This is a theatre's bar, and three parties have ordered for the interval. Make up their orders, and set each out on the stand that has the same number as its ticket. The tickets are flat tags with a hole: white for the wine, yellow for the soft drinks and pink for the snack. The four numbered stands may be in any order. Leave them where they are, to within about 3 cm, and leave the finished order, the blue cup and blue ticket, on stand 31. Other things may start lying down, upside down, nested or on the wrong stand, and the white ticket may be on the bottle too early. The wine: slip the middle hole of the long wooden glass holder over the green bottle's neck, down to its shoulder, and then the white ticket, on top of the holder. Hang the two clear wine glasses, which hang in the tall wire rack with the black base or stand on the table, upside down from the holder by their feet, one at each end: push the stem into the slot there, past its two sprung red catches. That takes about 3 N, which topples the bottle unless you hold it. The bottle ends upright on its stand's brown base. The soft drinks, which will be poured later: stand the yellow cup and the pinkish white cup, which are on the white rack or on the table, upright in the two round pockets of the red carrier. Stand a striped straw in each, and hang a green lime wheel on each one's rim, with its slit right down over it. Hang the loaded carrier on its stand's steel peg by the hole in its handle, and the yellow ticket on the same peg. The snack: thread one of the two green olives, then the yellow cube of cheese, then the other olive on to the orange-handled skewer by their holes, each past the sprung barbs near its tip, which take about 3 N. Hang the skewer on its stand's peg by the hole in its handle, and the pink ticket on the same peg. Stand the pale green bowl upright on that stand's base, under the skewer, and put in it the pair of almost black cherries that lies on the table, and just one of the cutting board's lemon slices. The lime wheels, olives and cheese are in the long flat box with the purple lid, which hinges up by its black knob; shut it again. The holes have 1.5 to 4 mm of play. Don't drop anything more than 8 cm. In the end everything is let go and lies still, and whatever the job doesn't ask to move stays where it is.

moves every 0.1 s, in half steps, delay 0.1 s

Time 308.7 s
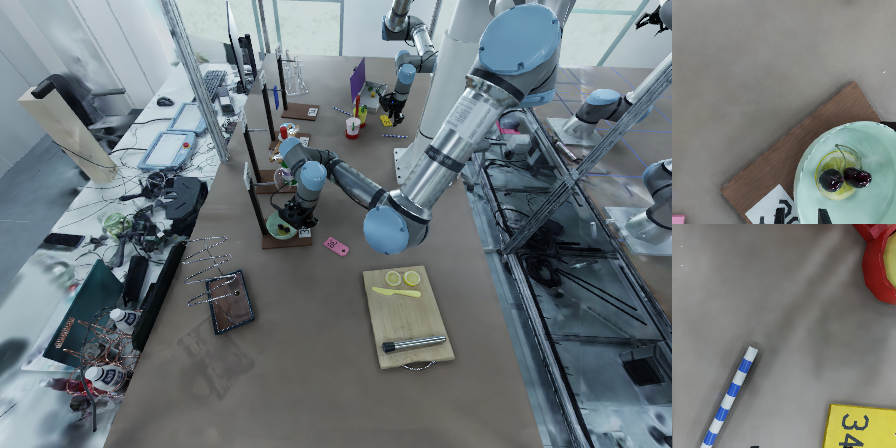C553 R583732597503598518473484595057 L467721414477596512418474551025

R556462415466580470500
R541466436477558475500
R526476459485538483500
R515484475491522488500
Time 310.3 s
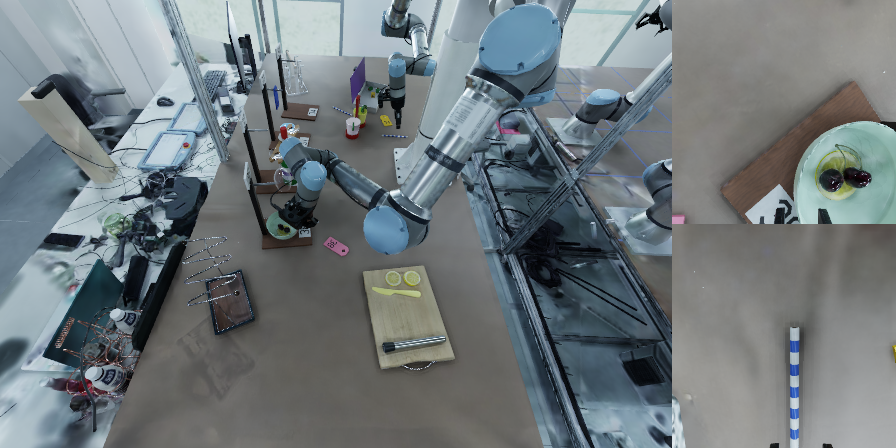C553 R586730586520598499508500600030 L467721414477596512418474551025

R462526500
R460528500
R460528500
R460528502
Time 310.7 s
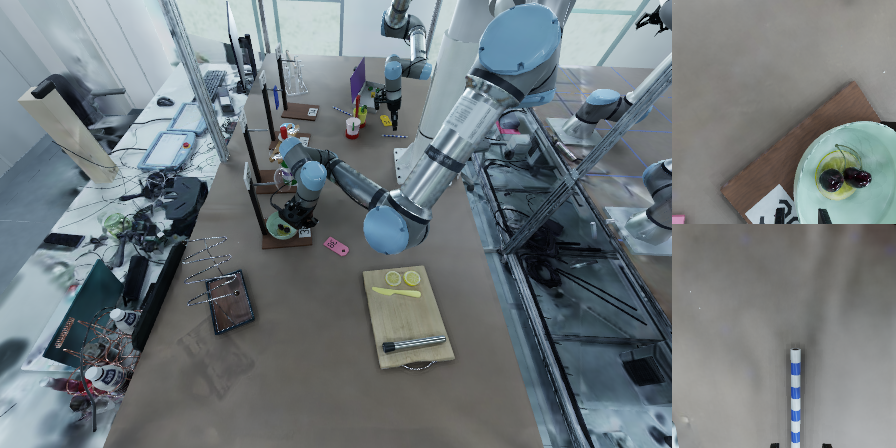C553 R582733587520598499508500600030 L467721414477596512418474551025

R458528502
R462526502
R472532501
R480538499
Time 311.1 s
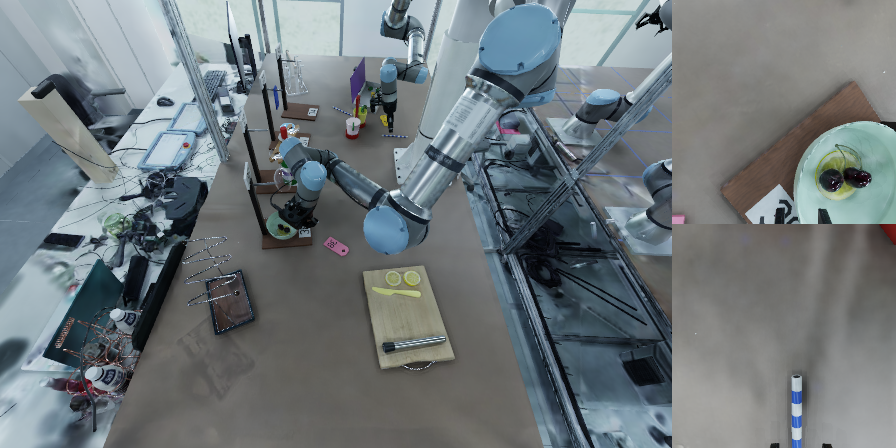C553 R577736587520598499508500600030 L467721414477596512418474551025

R488542499
R494546498
R496540498
R498530498
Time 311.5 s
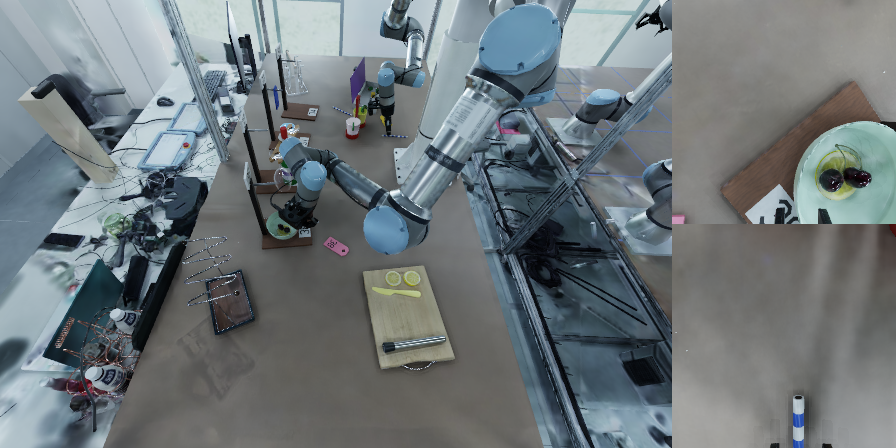C553 R576741587521598499508500600030 L467721414477596512418474551025

R500518498
R500510498500500500470
R500506498500500500470
R500502500500500500470
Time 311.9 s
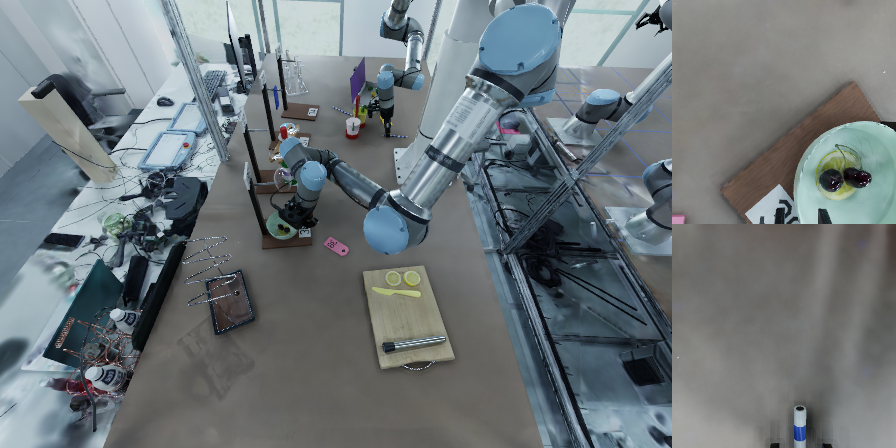C553 R575744587521598499508500600030 L467721414477596512418474551025

hold
R500500500500498500487
R500500500500498500494
R500500500500498500494
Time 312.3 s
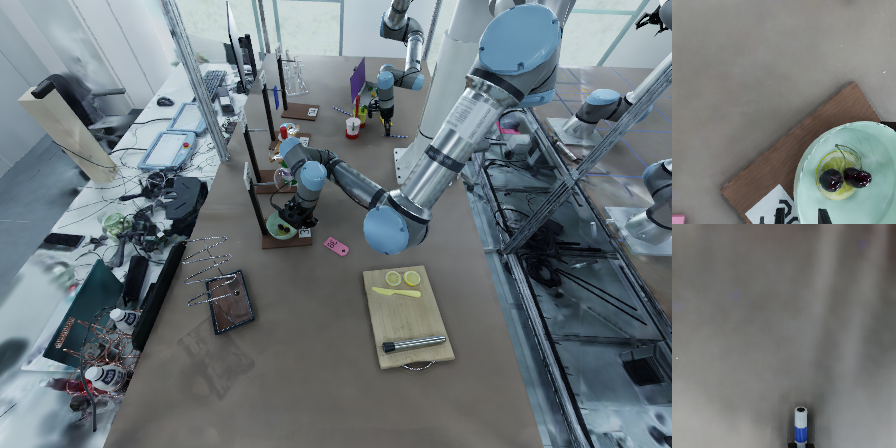C553 R575744587521598499508500600006 L467721414477596512418474551025

R500500500500500500494
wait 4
R500478500
R500456500
R500414500
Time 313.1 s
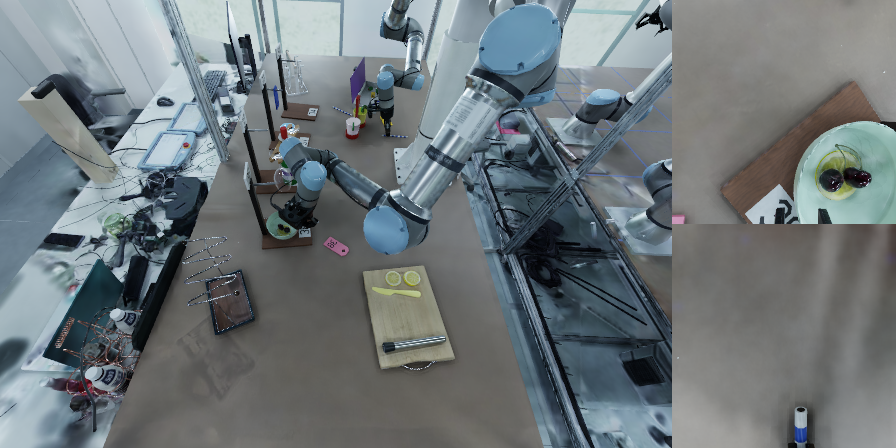C553 R575743587521598499508500600006 L467721414477596512418474551025

R500380500
R498354500
R498338502
R498330502
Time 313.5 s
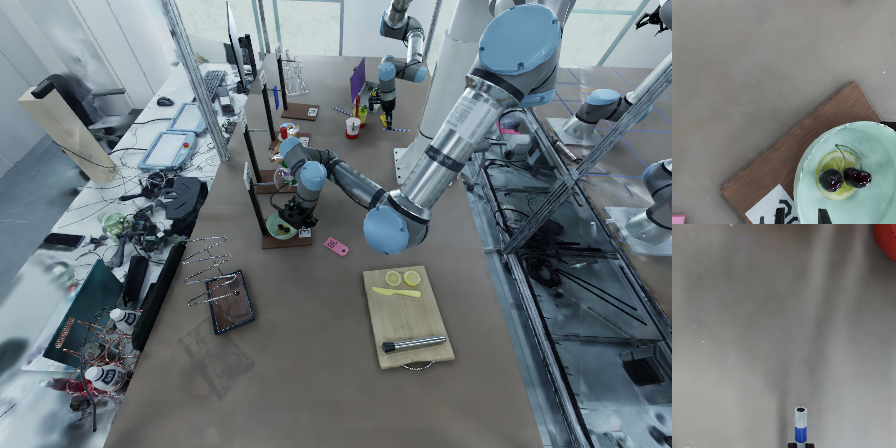C553 R575731587521598499508500600006 L467721414477596512418474551025

R500328502
R500346502
R500364500
R500404500
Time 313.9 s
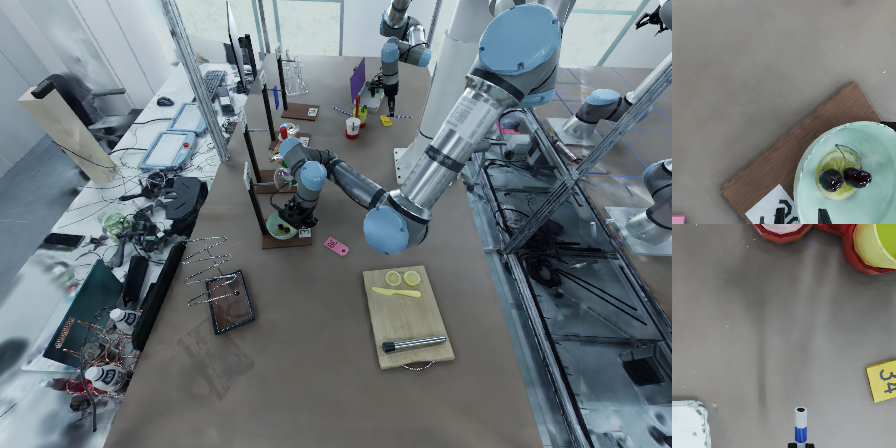C553 R575711587521598499508499600006 L467721414477596512418474551025

R500438500
R500464500
R500480500
R498490500
